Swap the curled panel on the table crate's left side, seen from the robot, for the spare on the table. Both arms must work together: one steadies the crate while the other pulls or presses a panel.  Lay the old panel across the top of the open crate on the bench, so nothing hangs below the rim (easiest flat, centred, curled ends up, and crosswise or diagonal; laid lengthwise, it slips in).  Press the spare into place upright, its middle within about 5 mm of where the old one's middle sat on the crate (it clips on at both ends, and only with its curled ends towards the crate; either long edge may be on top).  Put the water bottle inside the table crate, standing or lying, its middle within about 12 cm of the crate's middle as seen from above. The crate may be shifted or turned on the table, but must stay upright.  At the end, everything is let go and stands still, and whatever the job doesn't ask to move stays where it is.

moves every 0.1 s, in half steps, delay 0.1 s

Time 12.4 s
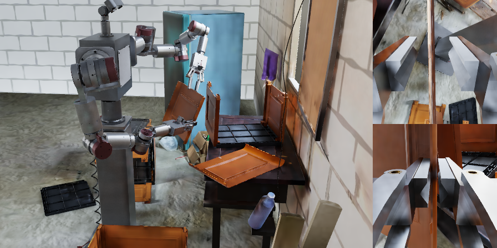C520 R511669717561512578575521438008e404652609 L509637770480584449413461470033e489588859

R462530441501508510494e444496463 L515444531
R444548417499512514494 L507470515
R435556404502514518494 L502490502
R431562400502514518494
R429560400502516520494
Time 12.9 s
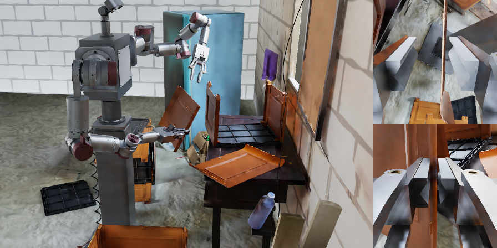C520 R500677700567517573567529432008e388648602 L512628775481583448413461470033e490584859

R429558400502516520494
R428558398502514520494
R428556398502514520494
R428556398500514518494
R430554398502516518494
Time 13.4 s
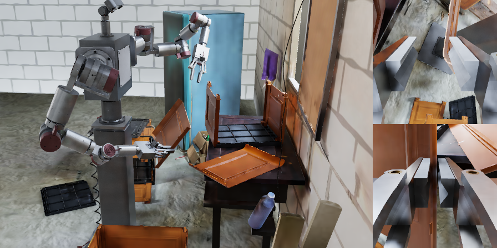C520 R482691673572528563551540424008e366636598 L512628775481583448413461470033e490584859

R430550398504518518494
R432548396506518520494
R432546396506518520494
R434544394506518520494
R434542394508520519494
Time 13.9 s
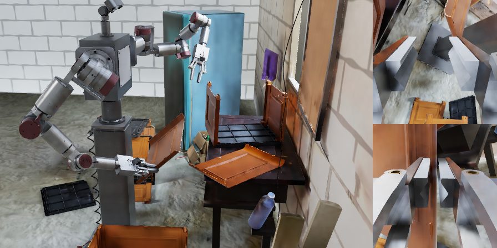C520 R465703645576537553531551419008e355623595 L512628775481583448413461470033e490584859

R436540391508520519494e481468492
R436538391510520521494
R436536391508522519494
R438536391508522519494
R440538391510524521494
